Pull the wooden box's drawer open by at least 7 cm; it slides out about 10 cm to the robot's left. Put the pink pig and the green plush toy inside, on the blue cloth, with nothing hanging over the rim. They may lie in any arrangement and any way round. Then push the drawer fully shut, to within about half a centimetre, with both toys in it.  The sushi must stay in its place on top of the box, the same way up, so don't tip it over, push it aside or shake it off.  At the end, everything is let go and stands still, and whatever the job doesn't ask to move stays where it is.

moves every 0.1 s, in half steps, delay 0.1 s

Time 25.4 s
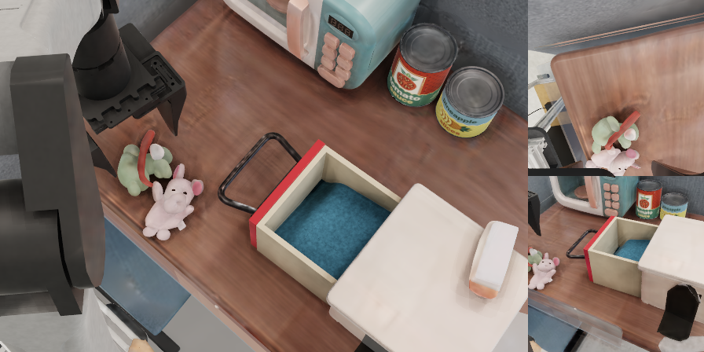C568 R469679327500600497579502562075

R499514498502502501500
R498518501
R497518505
R499516511507502502500
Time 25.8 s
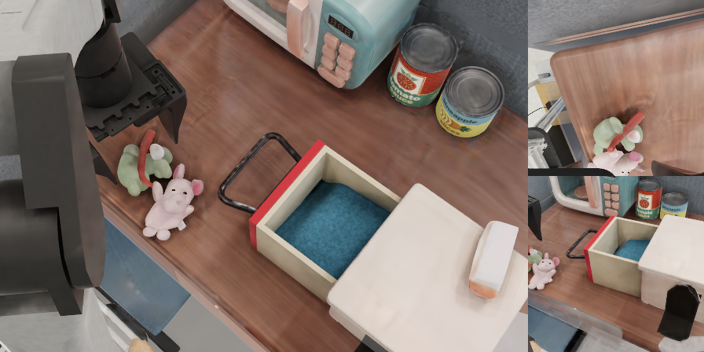C568 R469681326500600496579502562075

R499518511507502502500
R498520507507502502500
R498518507507502504500
R498518509507502504500
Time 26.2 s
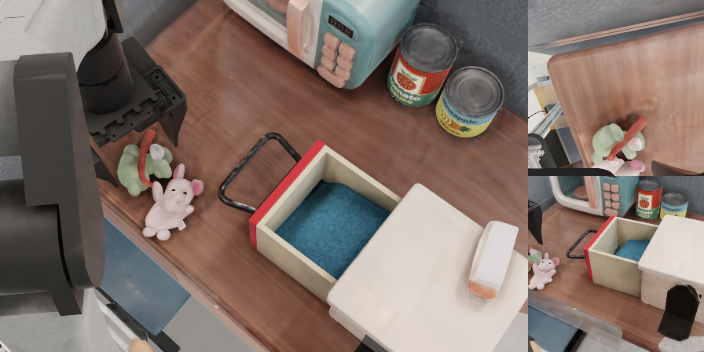C568 R468684326499600498579502562075

R499516511507502504500
R499514513507504502500
R501516512507504502500
R503518510507504502500
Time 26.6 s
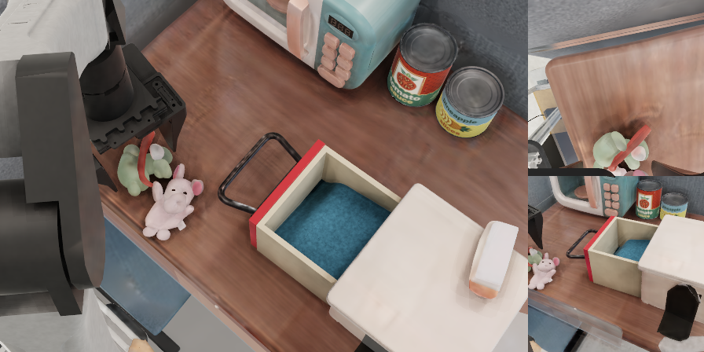C568 R467687326497600500579502562075

R504520507
R503520505
R502520508
R502522508
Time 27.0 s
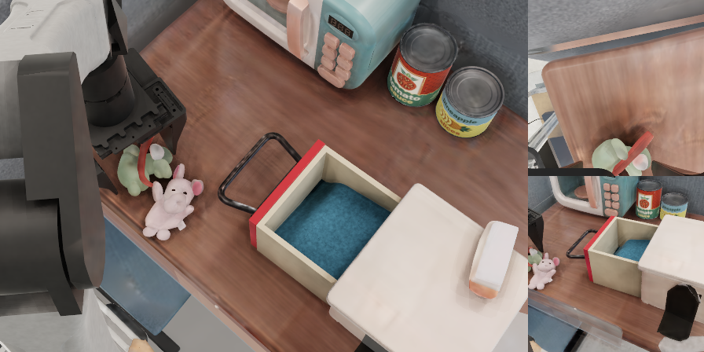C568 R467689326496600502579502562075

R503524505
R505526503
R504530501
R504534499
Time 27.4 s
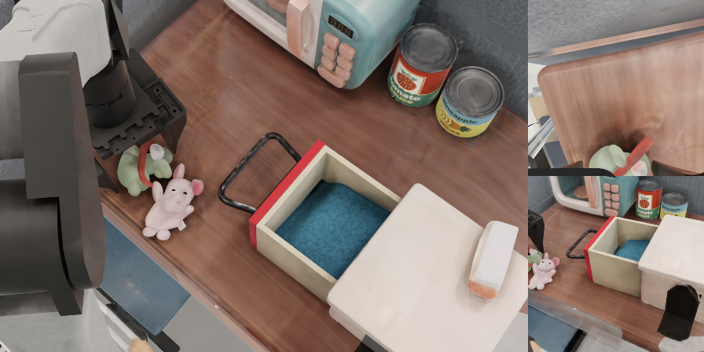C568 R467691327496600505579500562075

R504536499494502500500
R505538497494502500500
R500500500500500500500
hold
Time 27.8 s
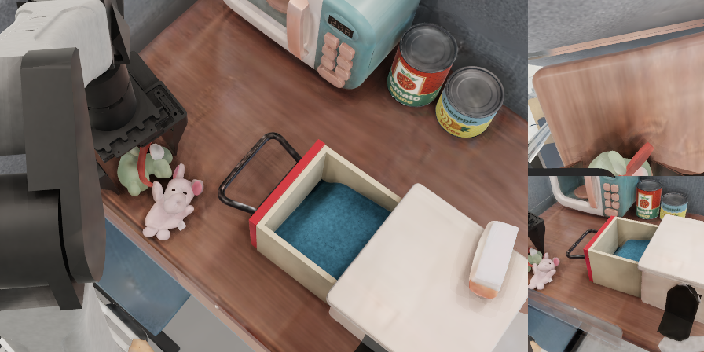C568 R467692327496600505579500562074

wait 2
R502502499500500500460
R502502499500500500460
R502502499500500500460
R502502499500502500460
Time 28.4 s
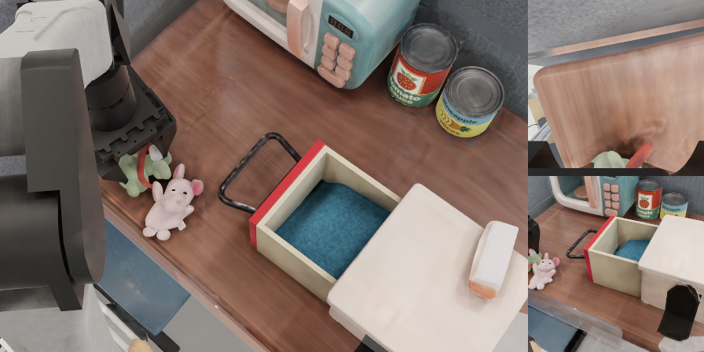C568 R467692327496600505579500562043

R502502499500502500460
R502502499500500500460
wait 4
R502476499498500499490
R504450499496502499490
R519416493491500496490
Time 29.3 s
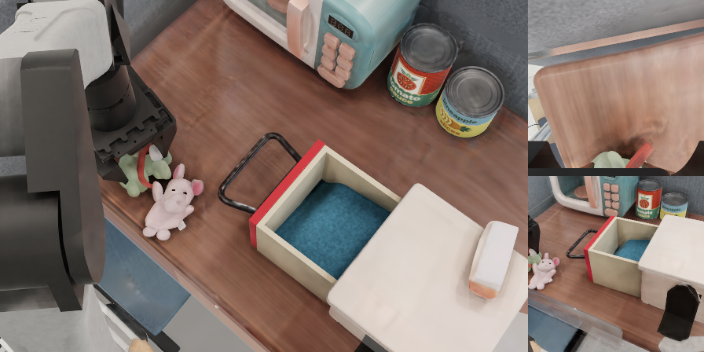C568 R467692327496600504579501562043

R535388491490496492490
R558378483489494488490
R578384465484490486490
R579402454479490485490
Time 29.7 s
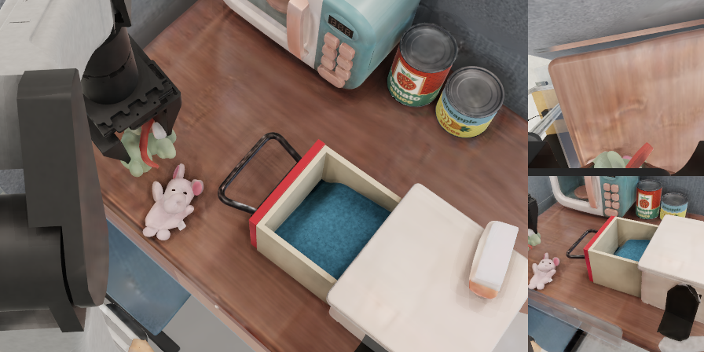C568 R471678328497600503578501563043

R574414452479488485490
R548440463484490488490
R529458476489492490490
R515472486494494493490
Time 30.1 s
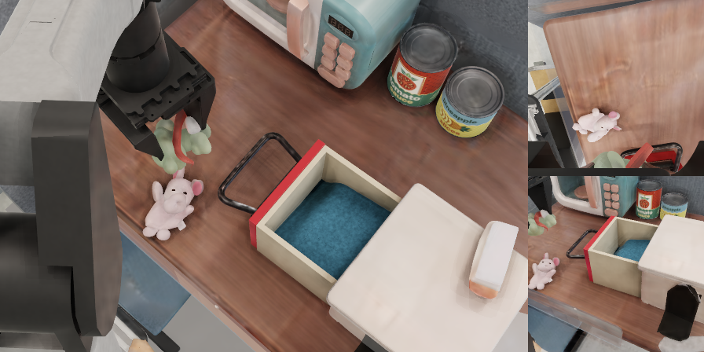C568 R480669323501600496575502566043

R511478495497496495490
R508478500
R509480502
R507484504
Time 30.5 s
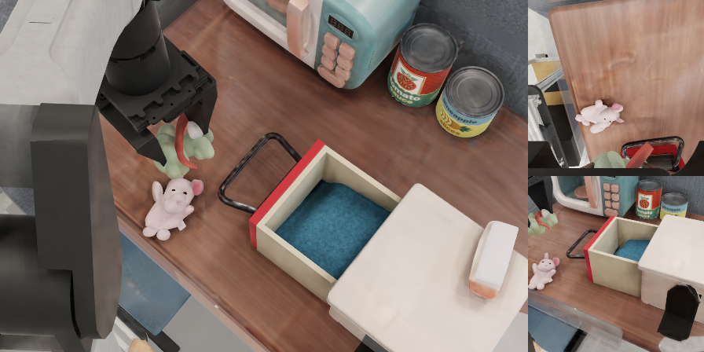C568 R481667322502600493574503568043

R504490501
R502494499
hold
hold
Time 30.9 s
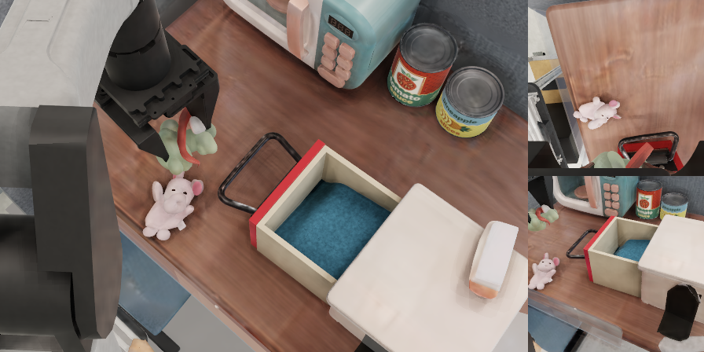C568 R482666322504600493574502568043

hold
hold
R528500489499500498490
R556500477497498497490
R554500476497498497490
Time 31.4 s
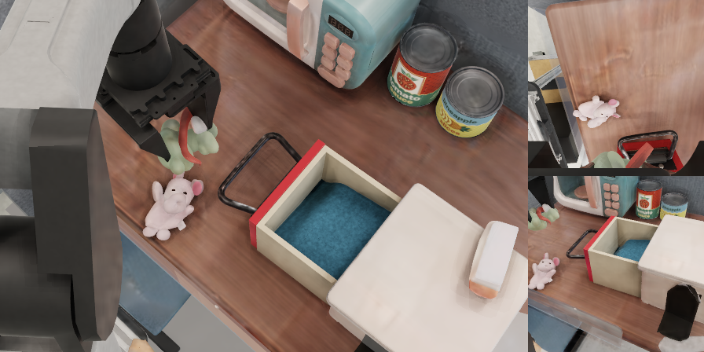C568 R483665322504600494574501568043

R564506467492494494490
R564512460488490495490
R575514455486488495490
R561512463488490495490
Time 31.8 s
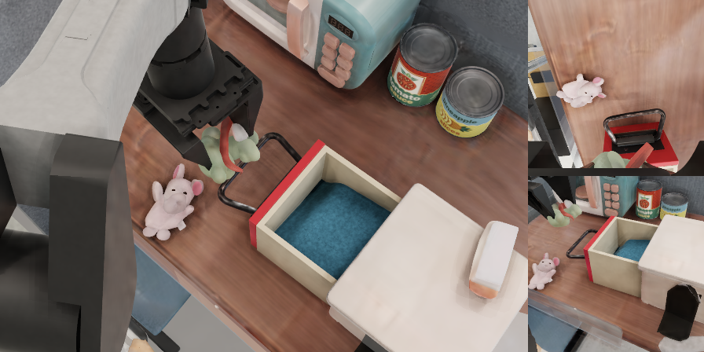C568 R494664318507600493573500568043

R561510463488490495490
R563510463488488495490
R573512456488488495490
R560512461491490496490
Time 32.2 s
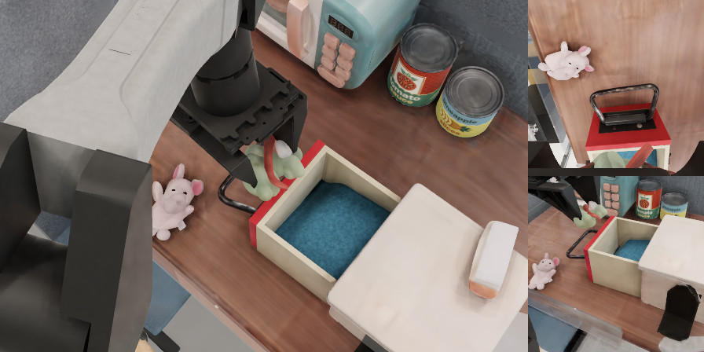C568 R504664314510599490572500570043

R561514465491488496490
R564516469491486496490
R570520467490488494490
R558544470491490496490
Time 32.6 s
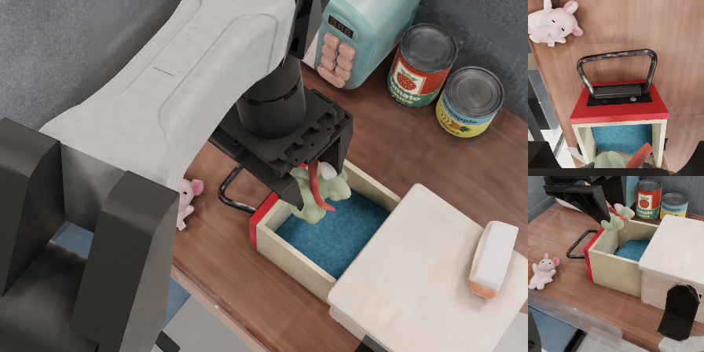C568 R515664308512598487570501572043

R541570477491492498490
R523588486494492500490
R518594491496494501490
R527578487
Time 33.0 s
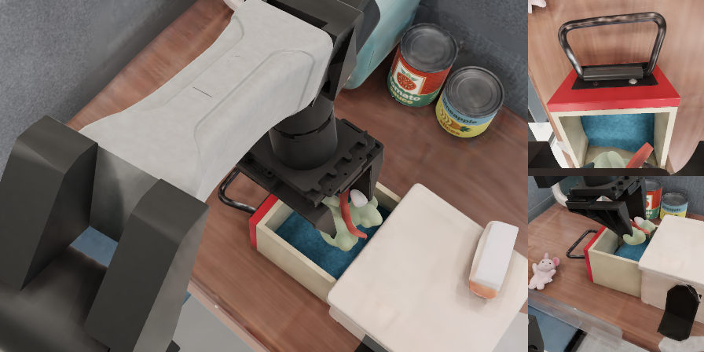C568 R521670303514598485568502573043

R540556477
R534536481
R520528489
R505526495494496502490
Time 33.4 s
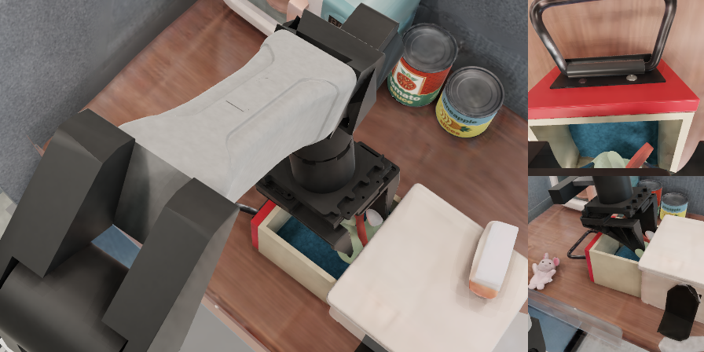C568 R526676301514598486568501573043

R499526496494496502490
R497526495494498502524
R496526493494498502524
R497526490492498502523
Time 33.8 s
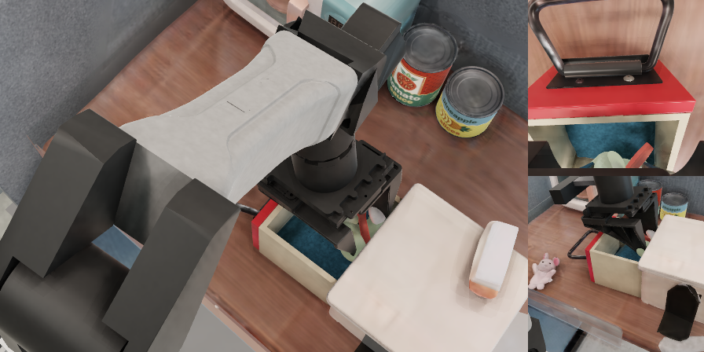C568 R526676302515598487567500574053

R496526491493500504500
R494526491493500504500
R494526491493500504500
R494524491493500504500
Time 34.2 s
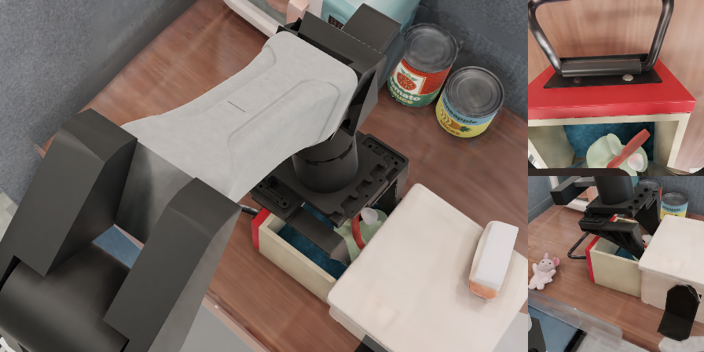C568 R527676301515598486567500574066

R496518493
R492486502
R486462508
R469434514503508503500
